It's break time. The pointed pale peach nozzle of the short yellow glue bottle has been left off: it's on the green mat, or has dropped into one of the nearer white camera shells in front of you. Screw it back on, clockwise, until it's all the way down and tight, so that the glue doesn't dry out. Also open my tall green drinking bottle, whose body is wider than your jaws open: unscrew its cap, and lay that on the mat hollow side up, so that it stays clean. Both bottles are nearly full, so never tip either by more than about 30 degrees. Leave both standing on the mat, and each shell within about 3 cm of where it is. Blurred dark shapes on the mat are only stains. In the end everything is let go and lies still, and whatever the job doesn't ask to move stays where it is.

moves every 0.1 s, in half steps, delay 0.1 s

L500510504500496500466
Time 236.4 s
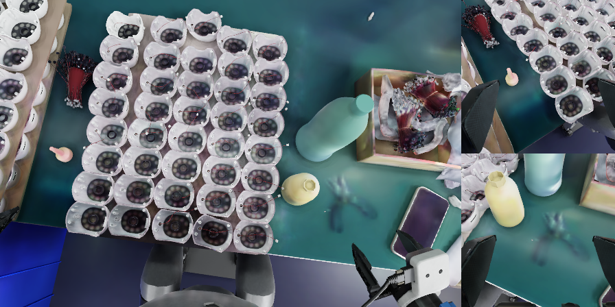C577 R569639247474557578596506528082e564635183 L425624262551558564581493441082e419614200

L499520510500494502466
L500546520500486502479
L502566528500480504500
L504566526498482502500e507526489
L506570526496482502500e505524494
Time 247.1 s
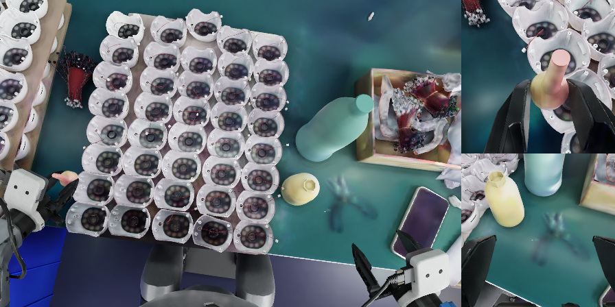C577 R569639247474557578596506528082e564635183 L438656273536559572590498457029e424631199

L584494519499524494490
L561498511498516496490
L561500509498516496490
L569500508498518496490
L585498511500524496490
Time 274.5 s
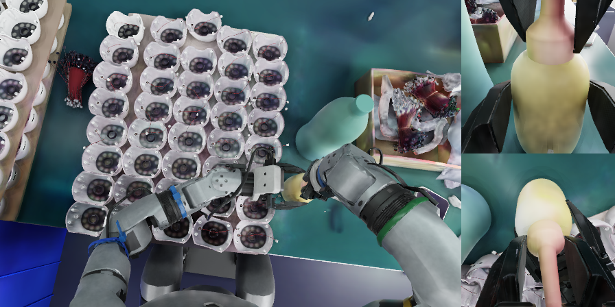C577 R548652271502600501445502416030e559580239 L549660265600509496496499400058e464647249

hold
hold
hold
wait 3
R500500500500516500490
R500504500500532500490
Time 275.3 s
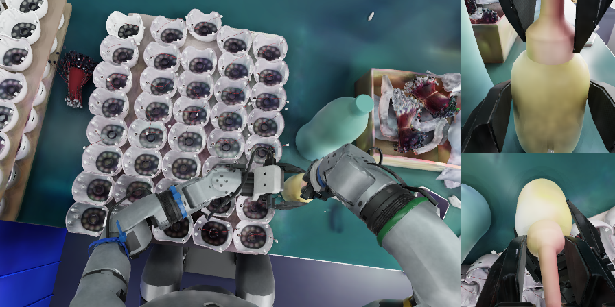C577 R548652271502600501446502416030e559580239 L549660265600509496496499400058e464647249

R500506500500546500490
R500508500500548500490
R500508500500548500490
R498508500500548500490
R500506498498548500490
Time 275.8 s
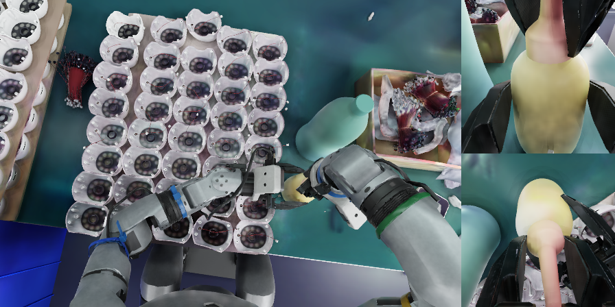C577 R548652271503600501423503436030e558580240 L549660265600509496496499400058e464647249

R500508500498548500490
R500508498498548502490
R500506498500550502490
R500506498500550502490
R500506498498550502490
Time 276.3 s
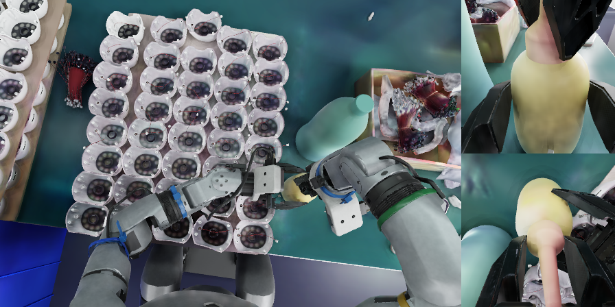C577 R548652270504600500406504466030e558580241 L549660265600509496496499400058e464647249

R498506498498550502490e510512499
R500506500498550500490e516514499
R496506500498550502490
R498506500498550502490
R498506500500552502490
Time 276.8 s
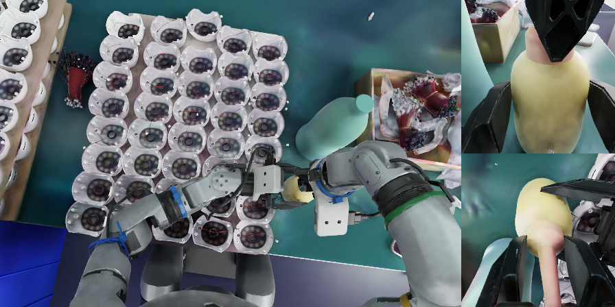C577 R548652270504600499400504499030e559581240 L549660265600509496496499400058e464647249

R500500500500500500490
R500500500500500500490
hold
R500500500500506500490
hold
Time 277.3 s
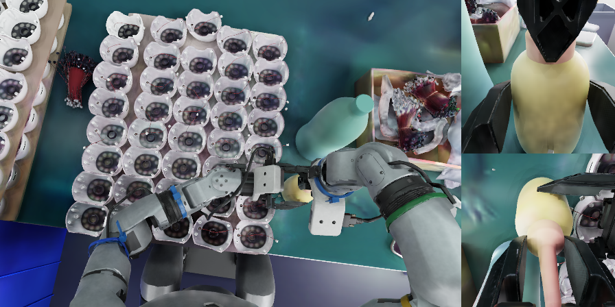C577 R548652270505600499400505507029e559581240 L549660265600509496496499400058e464647249

hold
R498500500500516502490
R498500500500528502490
R498500500500536502490
R498502500500538502490e519514490
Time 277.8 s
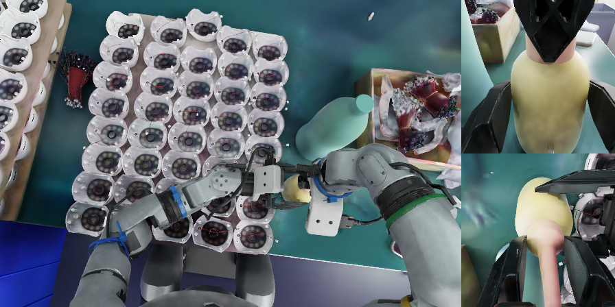C577 R548652269505600499401505515029e559581239 L549660265600509496496499400058e464647249

R498502502500540502490e525518490
R500500502500540502490
R498500502500538502490
R498500502500538502490
R498500502502540502490
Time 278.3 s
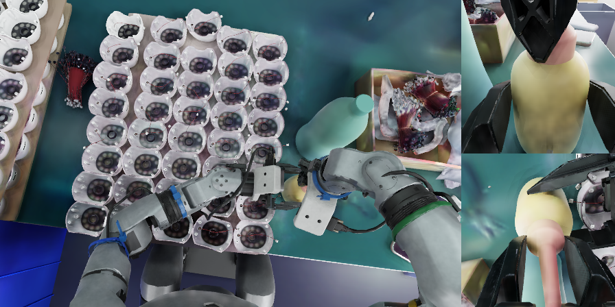C577 R548652269505600498408506540030e562582237 L549660265600509495495499400058e464647249

R498500502502540502490e515510491
R498500500500528504490e515512491
R494498503500516504490
R496500500500506502490
hold
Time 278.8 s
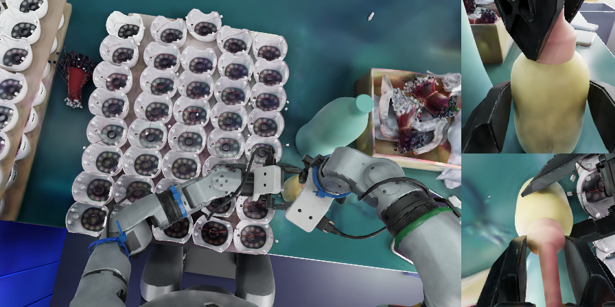C577 R548652269505600498417505556029e564583236 L549660265600509495496499400058e464647249

hold
hold
R498500500500502502524
R498500500500502502524
R498500498498498502517
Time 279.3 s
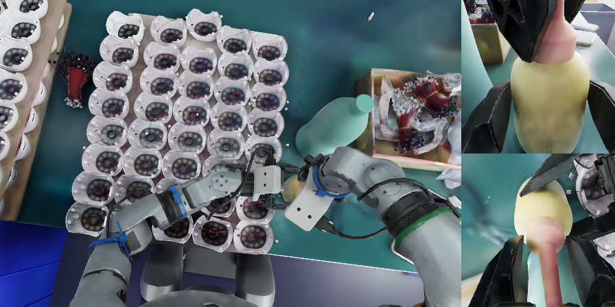C577 R548652269504600498419505558043e564583236 L549660265600509496496499400058e464647249

hold
hold
hold
hold
R500482502
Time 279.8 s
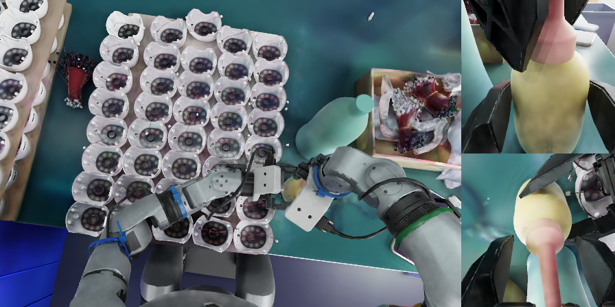C577 R548652269504600497419504558052e564583236 L549660265600509496496499400058e464647249

R500464502
R503426506506500497500
R503402508512498495500
R508414517523496488500
R510442523531494483500
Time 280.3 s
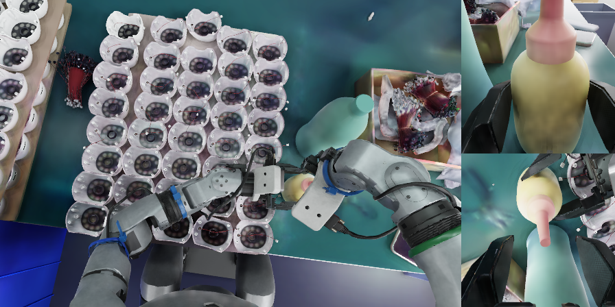C577 R548639271505600503418502557052e565580231 L549660265600509496496499400058e464647249

R517462529538492479500e514500475
R521468532542492476500e516506477
R517468537544492476500
R517466537544492474500
R515464539544492474500
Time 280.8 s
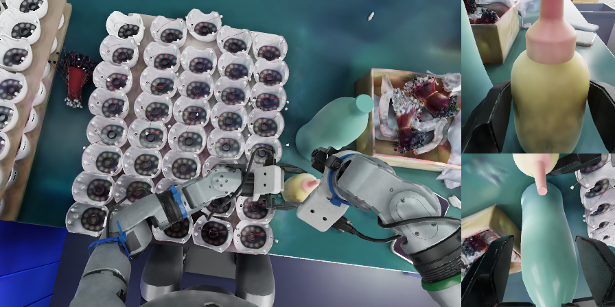C577 R551631277518594530416498554052e567579225 L549660265600509496496499400058e464647249

R515464537544492474500
R515462537544492476500
R515460535546492476500
R513458535546490476500
R513456535546490476500
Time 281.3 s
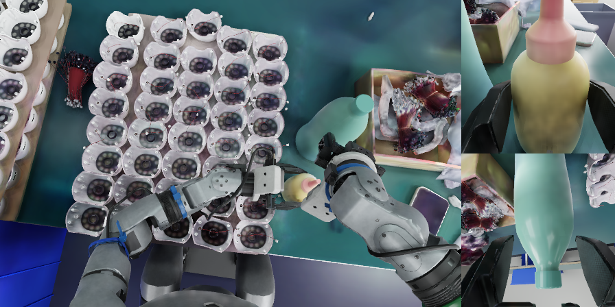C577 R555624284529576558413497548052e569580222 L549660265600509496496499400058e464647249

R513458533544492476500
R513458531544492478500
R510464525538492481500e512518499
R508468521535494483500
R502466520531492483500
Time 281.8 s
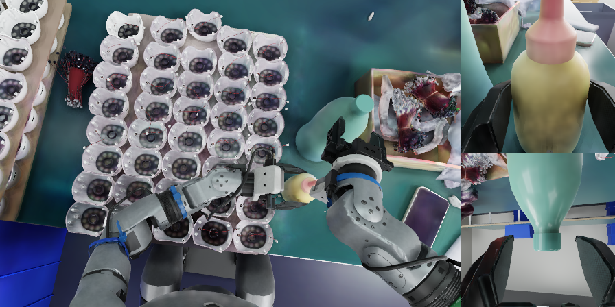C577 R558618290535552578410496543052e571582220 L549660265600509496496499400058e464647249

R500460520531492485500
R503468516529494485500
R505474516527494486500
R503480514523494488500
R501484512517496490500
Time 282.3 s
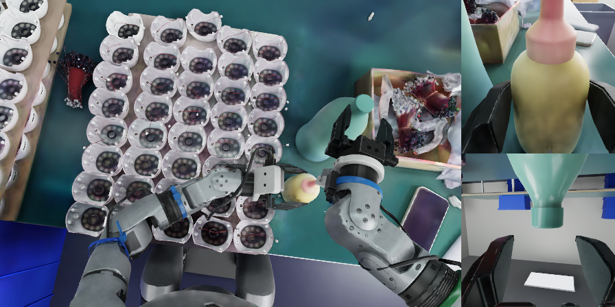C577 R559612293536533587408498539052e572584220 L549660265600509496496499400058e464647249

R499488510513496493500
R499490508513496493500
R501490508513496493500
R499490508510496495500
R496492504506496495500
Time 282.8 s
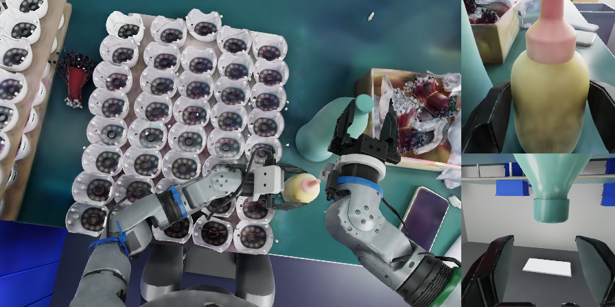C577 R560611295537524590408498538052e572585221 L549660265600509496496499400058e464647249

R496494502
R494496503
R494496503
R496496502
R498496500
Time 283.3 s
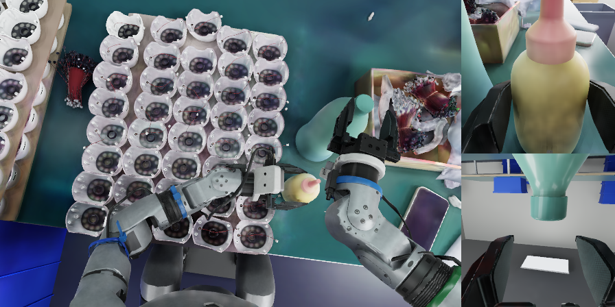C577 R560610296536522591407498537052e572585221 L549660265600509496496499400058e464647249

hold
hold
hold
L500502500500500500525
L500500500500500500525
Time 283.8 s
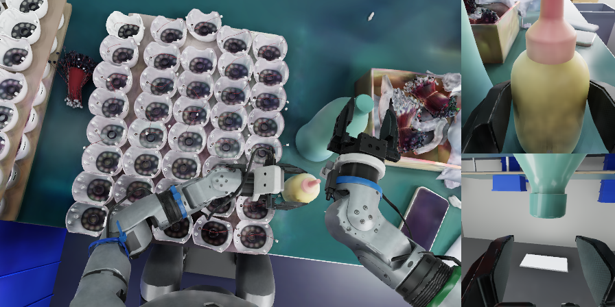C577 R560610296535521591407499537052e572585221 L549660265599509496496498400061e464647249

L500496500502500500518
L504488496
L503488494
L504492496
L502492498
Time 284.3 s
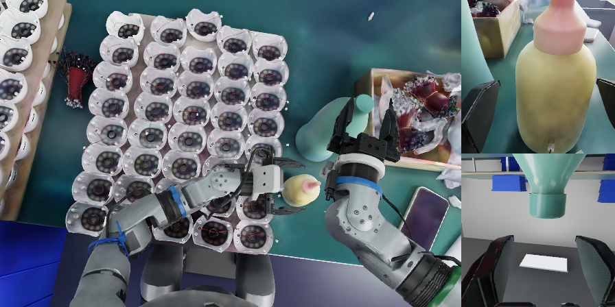C577 R560610296535521591407499536052e572585221 L549661265599510496497498400081e463647249

L474484502
L446474505
L454478504
L462454525498498496500
L458434548499498494500
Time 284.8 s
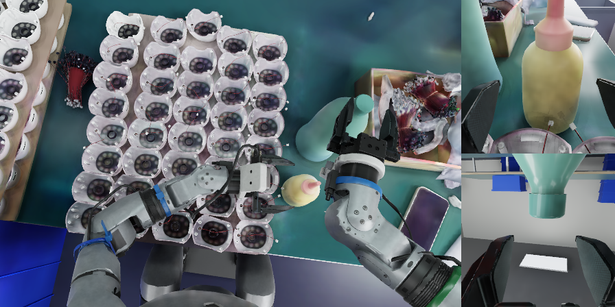C577 R560610296535521591407499536052e572585221 L542657266599511496496500400081e457645250

L466422575500494496500
L491420579500492496500
L509430576498490498500
L510444567494488501500
L509454557494486503500
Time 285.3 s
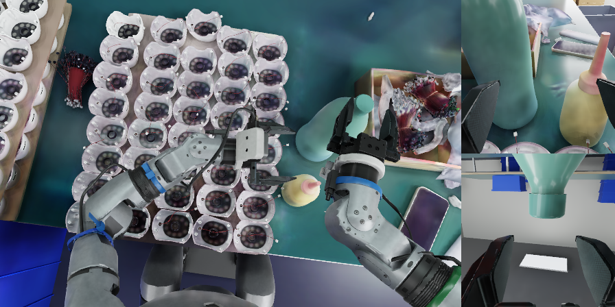C577 R560610296535521591407499536052e572585221 L540641280600508499499503400081e457637256

L508458549494486503500
L505462540494488503500
L505464534494488503500
L504470528494488503500
L506472524494490503500e515490507
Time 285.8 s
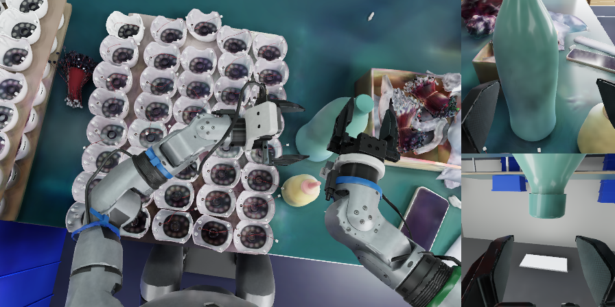C577 R560610296535521591407499536052e572585221 L543633287599511505505501400081e461631260

L506476522496490502500e514492505
L504478524498490502500
L502478524500490502500
L504478522498490502500
L506480518498490502500
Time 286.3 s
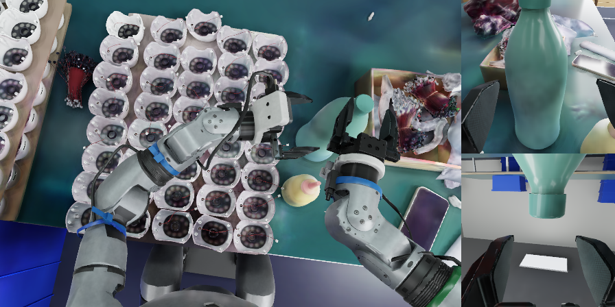C577 R560610296535521591407499536052e572585221 L545629290599513510510499400081e464629262

L508480517498492502500
L503486514498494500500
L499490512
L495494510
L497494508
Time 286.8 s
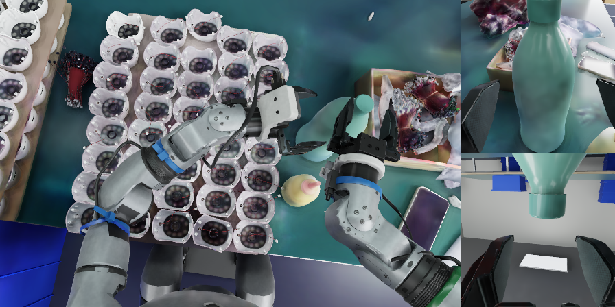C577 R560610296535521591407499536052e572585221 L547627291598515513513500401081e466627262

L497494508
L497494506
L497494506
L498496502
hold
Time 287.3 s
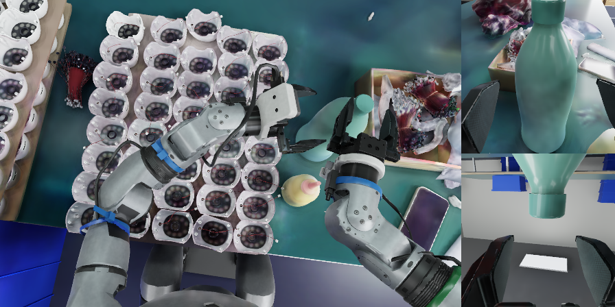C577 R560610296535521591407499536052e572585221 L547626292598514514514499401081e466627262

hold
hold
R500506504 L510500501
R501510508 L522500502
R503512510 L529502506
R505510510 L531502505
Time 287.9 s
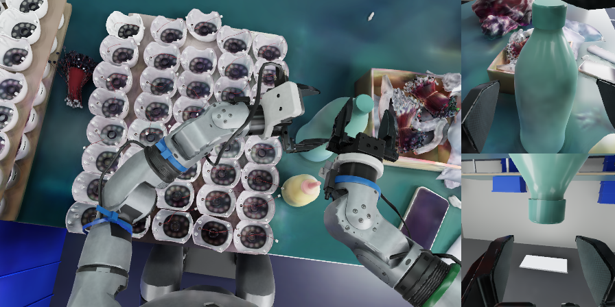C577 R560611296535522591407499537052e572585222 L549625292598513514514498401081e468626262

R505508510 L526506504
R503506508 L523506506
R503506508 L520506504
R501506506 L516506501
R503506506 L514508501
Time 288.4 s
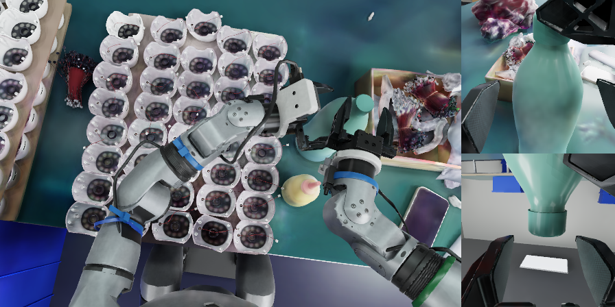C577 R560613298536522591407499537052e572585224 L554625293598513514515497401081e474624262

R502504504 L514510501
R502504504 L514510501
R500506504 L514510499
R501506506 L514510499
R503504506 L514510499
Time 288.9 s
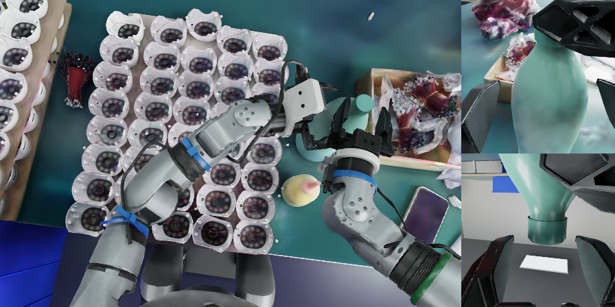C577 R561614298536522591407499537052e572586225 L557626294598513515515497401081e477623262

R502504504 L512510499
R502504504 L510508499
R500504504 L510508499
R500504504 L510508497
R500504502 L510510497
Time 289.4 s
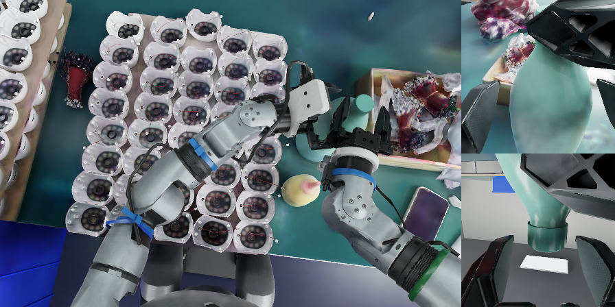C577 R561615299536522591407499537052e571586226 L559627294598513515515497401081e479623261

R502504502 L510508497
R502502504 L510508497
R500504504 L510508497
R500504504 L510508497
R502504504 L512508497
